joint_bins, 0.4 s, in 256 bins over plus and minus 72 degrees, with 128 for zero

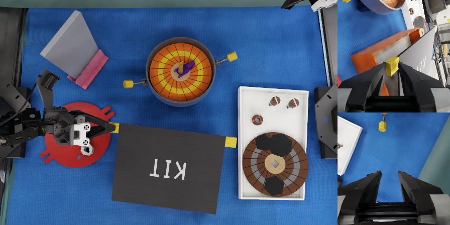R joints -51 -9 15 15 79 -79, 217 -224 244, -11 27 -96, 91 41 0, 25. L joints -20 -17 69 -52 -37 -33, -28 141 129, 12 -87 -49, -35 -49 80, 18. Camera -141 -7 792, 21 2 -98, 1 -100 -2

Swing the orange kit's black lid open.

128 128 128 128 128 128 98 118 118 121 91 129 186 64
